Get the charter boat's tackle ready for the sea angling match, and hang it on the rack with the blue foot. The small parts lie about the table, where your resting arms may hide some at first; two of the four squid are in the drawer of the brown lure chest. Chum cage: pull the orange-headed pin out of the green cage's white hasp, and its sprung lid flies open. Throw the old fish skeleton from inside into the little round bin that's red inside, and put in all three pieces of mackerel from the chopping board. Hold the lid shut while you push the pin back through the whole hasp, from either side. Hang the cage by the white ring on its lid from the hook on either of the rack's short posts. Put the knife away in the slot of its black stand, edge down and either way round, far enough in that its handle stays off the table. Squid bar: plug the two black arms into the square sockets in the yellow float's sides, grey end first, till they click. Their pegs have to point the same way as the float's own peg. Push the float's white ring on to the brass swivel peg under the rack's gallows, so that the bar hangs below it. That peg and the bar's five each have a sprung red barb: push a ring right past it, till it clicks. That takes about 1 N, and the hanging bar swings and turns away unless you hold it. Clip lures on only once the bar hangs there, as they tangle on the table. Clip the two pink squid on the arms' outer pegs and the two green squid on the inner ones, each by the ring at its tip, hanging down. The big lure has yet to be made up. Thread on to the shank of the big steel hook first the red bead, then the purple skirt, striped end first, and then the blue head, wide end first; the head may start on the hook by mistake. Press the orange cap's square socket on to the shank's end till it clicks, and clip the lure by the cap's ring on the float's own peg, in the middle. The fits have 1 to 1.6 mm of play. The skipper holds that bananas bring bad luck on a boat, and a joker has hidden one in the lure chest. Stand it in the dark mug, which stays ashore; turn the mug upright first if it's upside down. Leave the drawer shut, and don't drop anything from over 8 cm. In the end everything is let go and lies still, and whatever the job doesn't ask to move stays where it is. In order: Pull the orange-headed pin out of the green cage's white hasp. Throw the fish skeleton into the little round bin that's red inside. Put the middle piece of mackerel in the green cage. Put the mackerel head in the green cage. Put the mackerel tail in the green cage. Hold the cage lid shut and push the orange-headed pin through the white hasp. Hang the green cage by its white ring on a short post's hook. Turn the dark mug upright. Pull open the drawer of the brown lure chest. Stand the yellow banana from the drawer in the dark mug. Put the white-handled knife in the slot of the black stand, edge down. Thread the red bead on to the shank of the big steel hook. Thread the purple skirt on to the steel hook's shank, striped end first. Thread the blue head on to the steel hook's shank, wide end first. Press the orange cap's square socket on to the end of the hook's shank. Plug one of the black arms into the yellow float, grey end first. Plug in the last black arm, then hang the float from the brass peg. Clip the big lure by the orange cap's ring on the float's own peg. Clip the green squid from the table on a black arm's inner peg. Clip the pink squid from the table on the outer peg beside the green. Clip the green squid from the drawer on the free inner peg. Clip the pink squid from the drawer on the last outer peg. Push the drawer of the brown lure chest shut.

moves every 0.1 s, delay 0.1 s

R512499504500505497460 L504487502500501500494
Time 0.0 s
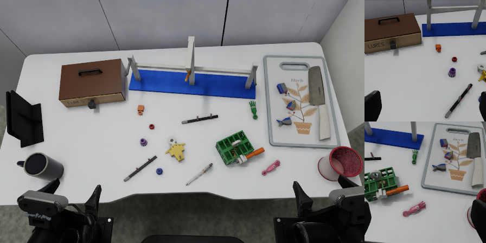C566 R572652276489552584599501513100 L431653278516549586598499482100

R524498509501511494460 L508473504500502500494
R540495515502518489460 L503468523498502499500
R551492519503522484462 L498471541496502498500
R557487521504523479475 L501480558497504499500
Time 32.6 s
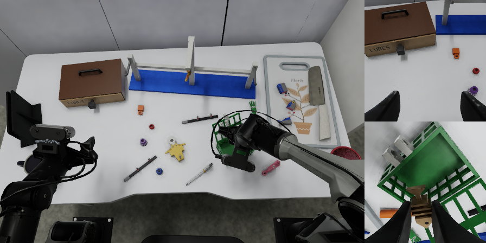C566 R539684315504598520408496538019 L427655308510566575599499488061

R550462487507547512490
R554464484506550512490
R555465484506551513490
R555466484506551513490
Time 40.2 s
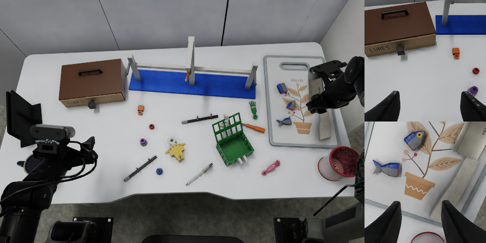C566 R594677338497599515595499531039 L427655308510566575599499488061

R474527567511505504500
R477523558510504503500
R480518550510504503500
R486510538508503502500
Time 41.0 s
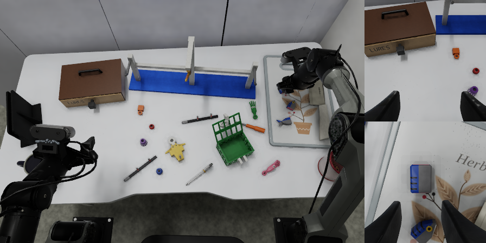C566 R583693363495596526597499526039 L427655308510566575599499488061

R497493508504501501500
R498493507503501501500
R498493507503501501500
R498493507503501501500
R498493506503501501500
R498493506503501501500
R498493506503501501500
R498493506503501501500
R498493506503501501500
R499493506503501501500
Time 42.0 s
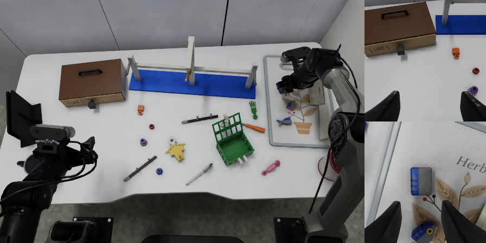C566 R583693364494596527597499525039 L427655308510566575599499488061

R499494505
R499496503
R499497502
R500497502
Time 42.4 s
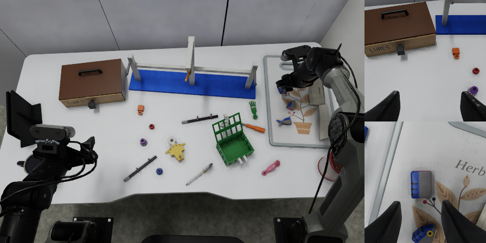C566 R583692365494596528597499525039 L427655308510566575599499488061

R500497502
R500497502
R500497502
R500497501
R500497501
R500497501
R500497501
R500497501
R499504503
R499511506
R498520509
R497528509
R497527508
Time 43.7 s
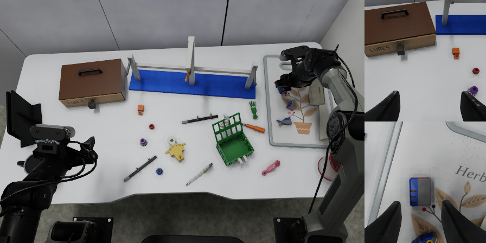C566 R582697367494595529597499524039 L427655308510566575599499488061

R498523507
R499517506
R499514505
R499509503
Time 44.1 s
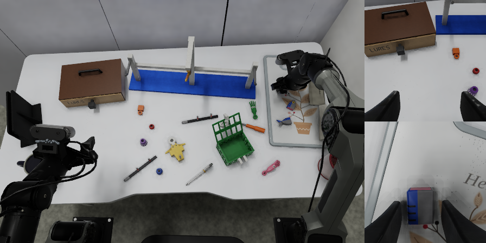C566 R582703369494596529597499524039 L427655308510566575599499488061

R499505502
R499503501500500500460
R499502501500500500460
R499502500500500500474
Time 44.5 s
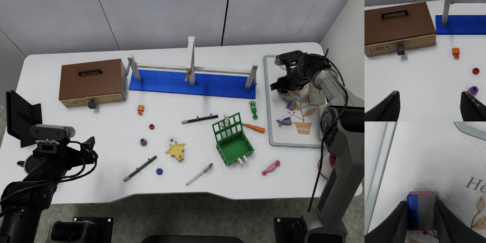C566 R582704370494595529597499524026 L427655308510566575599499488061

R499503500500500500475
R500503500500499500475
R500503499
R500503499
R500500499
R500496498
R500496498
R500497498
R500497498
R500497498
R500497498
R500497498
R500497499
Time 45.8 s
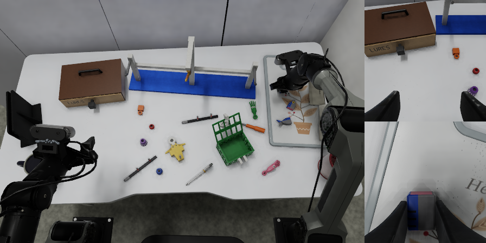C566 R582703370494595530597499524026 L427655308510566575599499488061

R500498499
hold
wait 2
R500491499
R500483499
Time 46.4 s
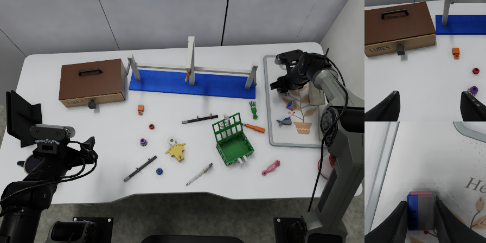C566 R582702370494595529597499524026 L427655308510566575599499488061

R495475484
R490472469500499500490
R484474452499498500490
R481479443498497500490
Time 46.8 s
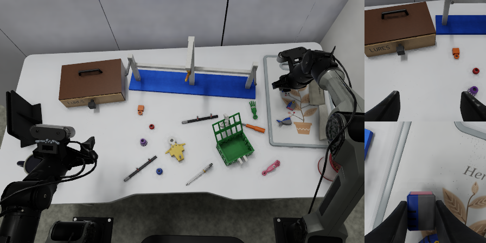C566 R579692362493595530596499526026 L427655308510566575599499488061

R480480439499497500490
R480480440
R480479441501498500490
R480479442501498500490
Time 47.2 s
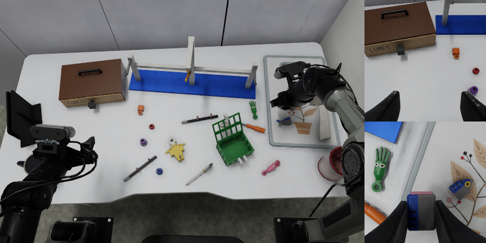C566 R571683340491596528595500530026 L427655308510566575599499488061

R479483444501497499490
R477487445499497499490
R471500453498496499490
R466510461498496499490
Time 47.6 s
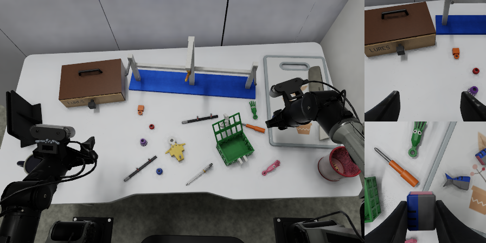C566 R562677323489595530594500534026 L427655308510566575599499488061

R458524473499496499490
R452532484500496499490
R450537493501495500490
R450542495501495500490
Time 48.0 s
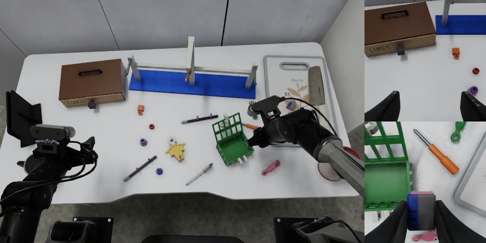C566 R548683316488595528592500539026 L427655308510566575599499488061

R466543497501497500490
R481543499
R494534500
R499526500
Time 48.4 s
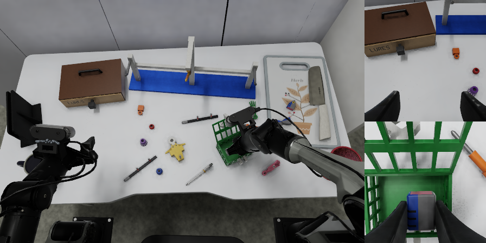C566 R538696315487595528591500542026 L427655308510566575599499488061

R500516500
R500511499
R501508499499499499514
R501508498499499499507
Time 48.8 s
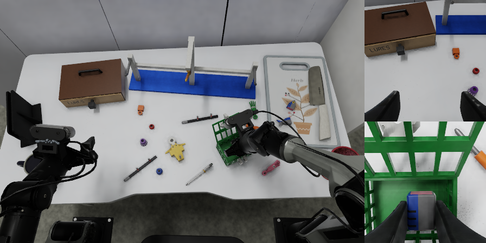C566 R537699315487595529591500542028 L427655308510566575599499488061

R501508498
R501507498
R501507498
R501507498
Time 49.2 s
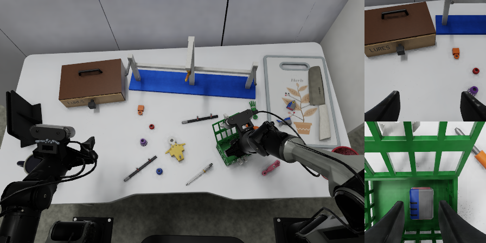C566 R537699315487595528591500542033 L427655308510566575599499488061

R501507498
R501507498
R501507498
R501506498
R501503499
hold
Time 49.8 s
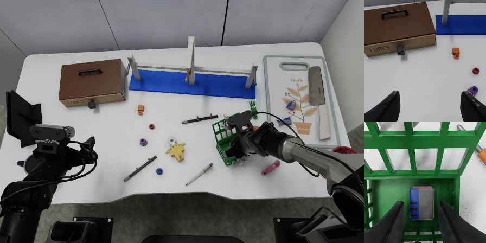C566 R537700314487595528591500542033 L427655308510566575599499488061

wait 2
R501492500
R501484500
R507473504500504499506
R511464509500507500506
R527466520500517500500
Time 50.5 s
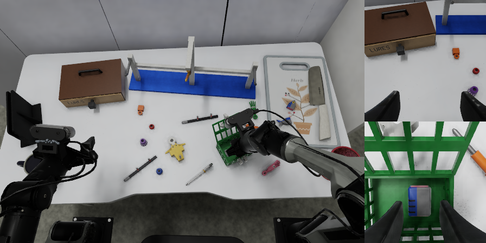C566 R538696315488595528591499542037 L427655308510566575599499488061

R542471529499526501500
R552477535499532501500
R556480537499535501500
R557488537499536501500
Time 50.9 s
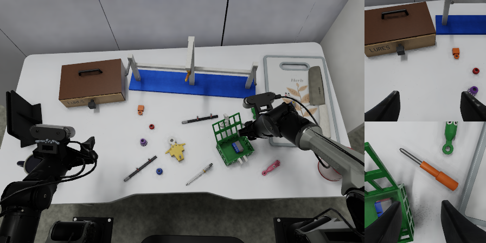C566 R553687327497595531599499512038 L427655308510566575599499488061

R557497537499536501500
R558505537499536500500
R558509537499535500500
R551510532499531500500
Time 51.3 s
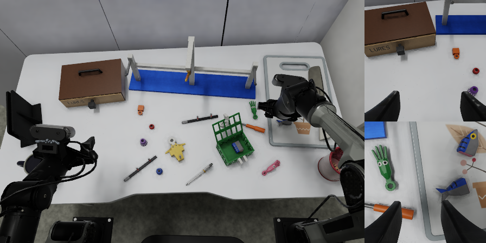C566 R571688340509595529596500472038 L427655308510566575599499488061

R544509526499526500500
R532506518499519500500
R524503513499514500500
R515500506499509500500
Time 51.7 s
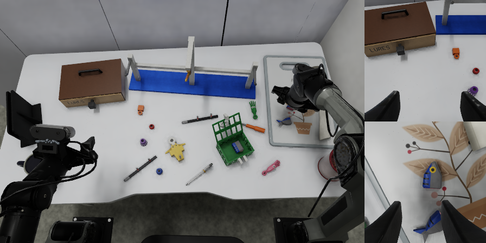C566 R581692348515595527587500450038 L427655308510566575599499488061

R509498502499505500500
R506497499
R505497499
R504497499
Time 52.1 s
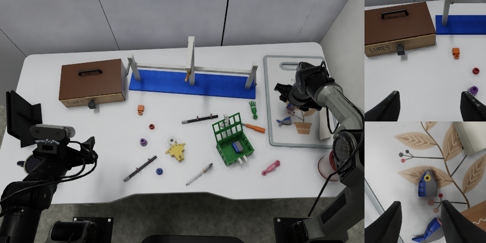C566 R583692349516595526585500448038 L427655308510566575599499488061

R504497499
R504497499
R504497499
R504497499
R503497499
R502498500
hold
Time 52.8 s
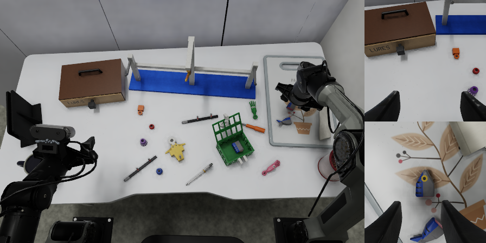C566 R583691349516595525585500447038 L427655308510566575599499488061

hold
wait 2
R502507501
R504513502
R506522504
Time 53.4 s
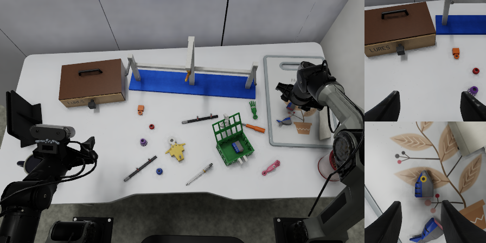C566 R584693349516596524584499446038 L427655308510566575599499488061

R506528505
R505527505
R504523505
R502517505
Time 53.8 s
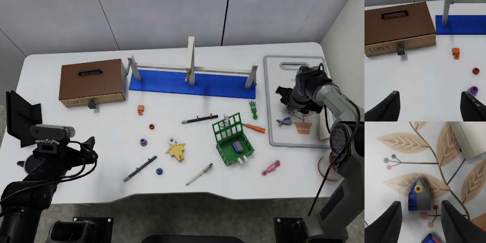C566 R586701350517596523584499446038 L427655308510566575599499488061

R501513504
R500508503
R500505502
R500503501501500500461
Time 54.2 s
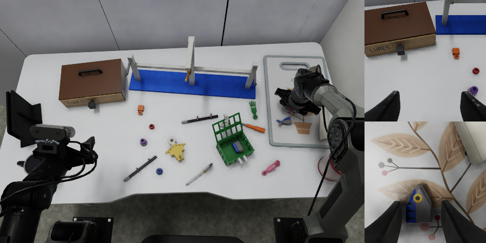C566 R587704351517596523584499446038 L427655308510566575599499488061

R500502501501500500461
R499502501501500500476
R499502501501500500476
R499502501501499500476
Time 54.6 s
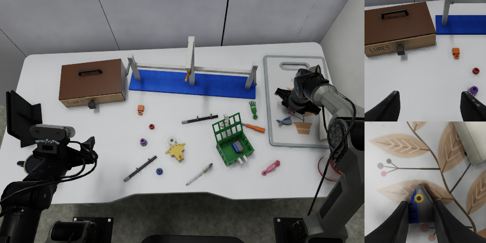C566 R587704351517596523583499445024 L427655308510566575599499488061

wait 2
R499498501
R499495501
R499495500
R499495500
R499495501
R499495501
R499495500
R499495500
R499495500
R499496500
R499496500
R499496500
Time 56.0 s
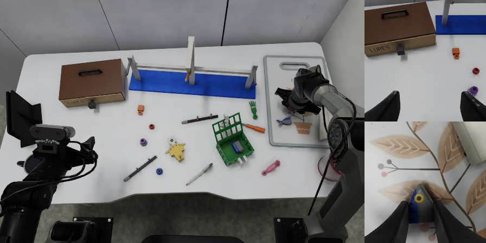C566 R587703351517596524583499445024 L427655308510566575599499488061

R499497500
R499497500
R499497500
R499497500
R499497500
R499498500
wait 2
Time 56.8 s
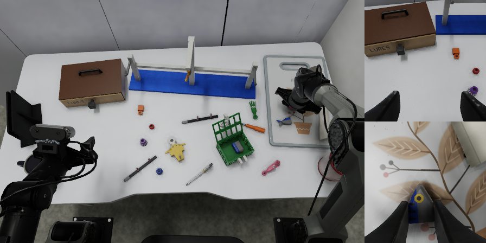C566 R587703351517595524584499446024 L427655308510566575599499488061

hold
R500492499
R499483499
R489471492500495500490
R479463485500490500490
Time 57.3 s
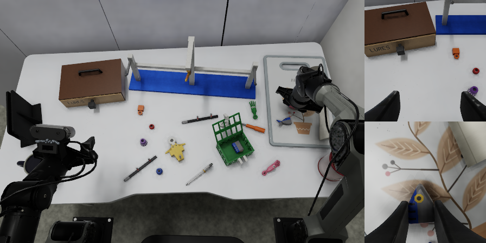C566 R587698350517595525584499446024 L427655308510566575599499488061

R467459477500483500490
R459461470499479500490
R455462466499478499490
R455462466499477499490
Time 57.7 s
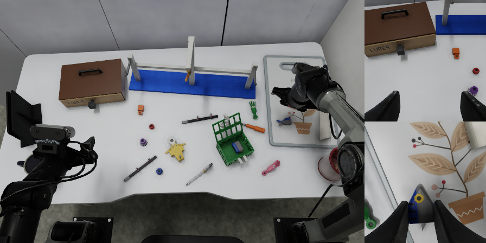C566 R575683342511595529594500465024 L427655308510566575599499488061

R455469466499477499490
R455476465499477500490
R454492465498476500490
R454503465499476499490
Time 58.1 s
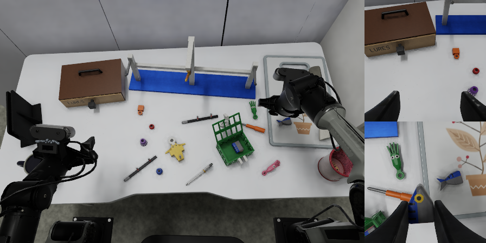C566 R560674331504595531600499492024 L427655308510566575599499488061

R453518465499476499490
R452528467500476500490
R452534470502475500490
R451535471503475500490
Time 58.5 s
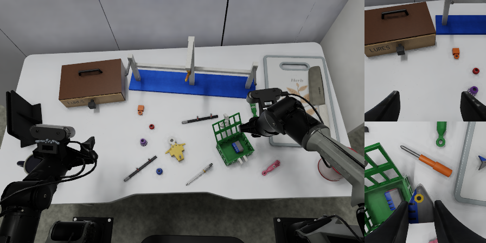C566 R545682318496596528598499519024 L427655308510566575599499488061

R457536475503478501490
R462538479502481501490
R475539488501488500490
R486538496501494500490
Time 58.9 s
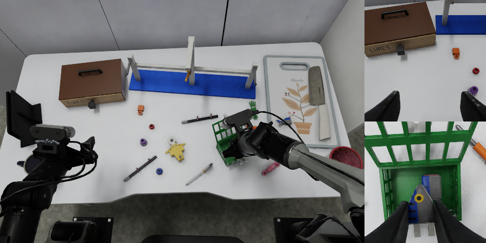C566 R534691310489595528592499539024 L427655308510566575599499488061

R493530500
R496523501
R497513501
R497508501
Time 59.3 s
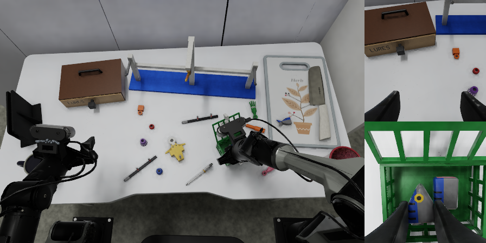C566 R532700309489595528591498542024 L427655308510566575599499488061

R497505501500499500514
R498505500500499500507
R498504500
R498504501
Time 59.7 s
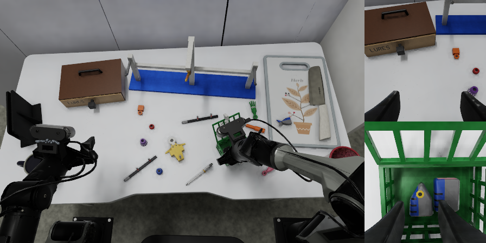C566 R532701309489595528591498542031 L427655308510566575599499488061

R498504500
R498504500
R498504500
R498504500
R498504500
R498504500
R498504500
R498504500
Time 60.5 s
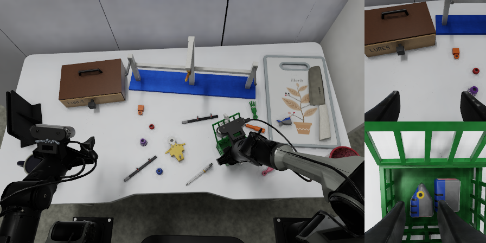C566 R532701310488595528591498542031 L427655308510566575599499488061

R499503500
hold
hold
hold
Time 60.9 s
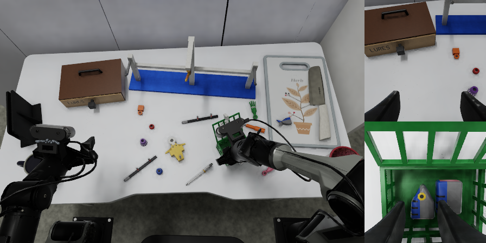C566 R532702310488595528590498543031 L427655308510566575599499488061

R500492500
R500483500
R504472501500504500506
R506463503500507500506
R518465511500521501500
R530471517499534501500
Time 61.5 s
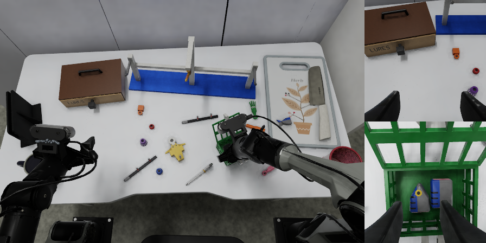C566 R533694310490595530592498539036 L427655308510566575599499488061

R542477522499547502500
R548479526499553501500
R551483528500555501500
R552487527500556500500
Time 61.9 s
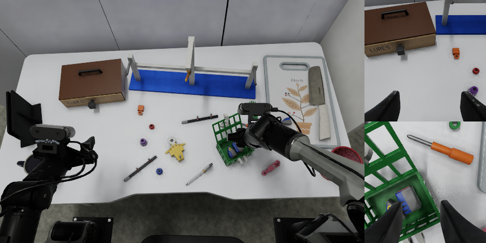C566 R546687319505595531598501483036 L427655308510566575599499488061

R552496526499556500500
R552501525498556500500
R552506525498556500500
R552510524498556500500
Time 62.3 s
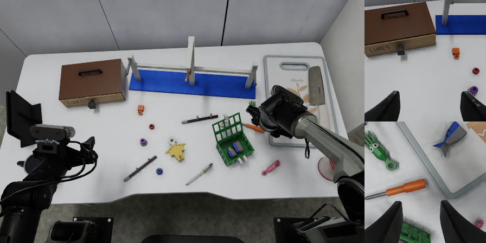C566 R561687329521595521569501428036 L427655308510566575599499488061

R546510520499549500500
R539508516499542500500
R528504510499530500500
R520502506499522500500
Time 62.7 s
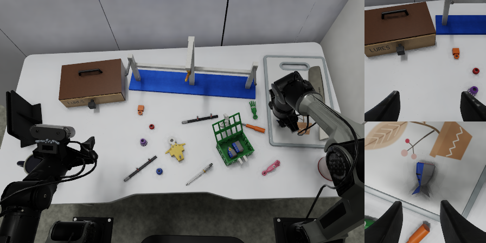C566 R574691336528595509527501404036 L427655308510566575599499488061

R511500501498513500500
R506499499498508500500
R503498497498505500500
R502497497499503501500
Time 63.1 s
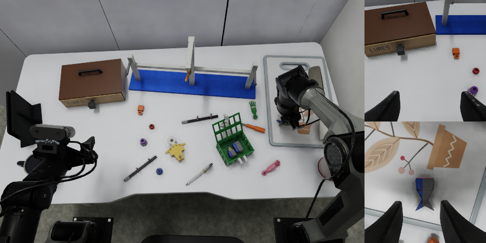C566 R576692337530595506519500402036 L427655308510566575599499488061

R502497497499503501500
R502497498498503501500
R502497498
R502497498
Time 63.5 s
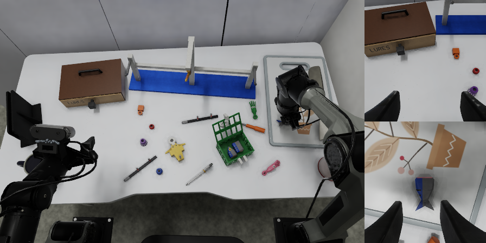C566 R576692338529595506518501402036 L427655308510566575599499488061

R503498497
R503498497
R502498497
R501498498
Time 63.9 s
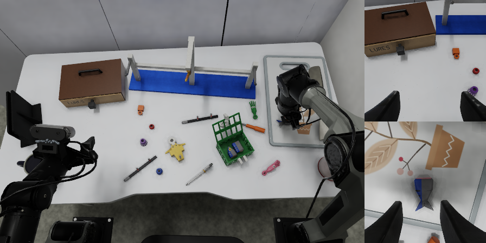C566 R576692337529596505517500401036 L427655308510566575599499488061

R501499498
R501498498
R501498498
R501498498
R501498498
R501498498
R501498499
hold
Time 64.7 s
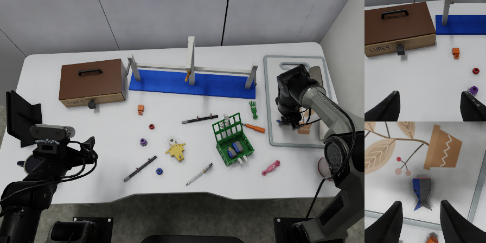C566 R576691337529596504516499401036 L427655308510566575599499488061

hold
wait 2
R502507501501499500500
R505514501501498500500
R507523502500497500500
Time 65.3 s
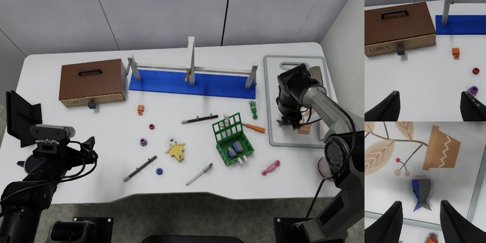C566 R577692336529596503515499401036 L427655308510566575599499488061

R509530502500496499500
R509529502500496499500
R508525502501496499500
R506519503501497499500
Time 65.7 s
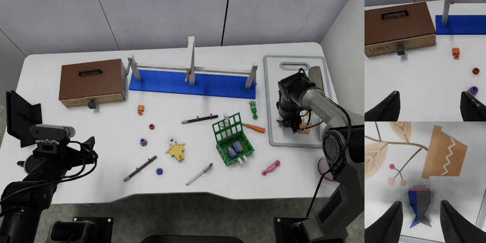C566 R579700337528596503517499401036 L427655308510566575599499488061

R505516502
R503511501
R502507500
R502505500501499499463
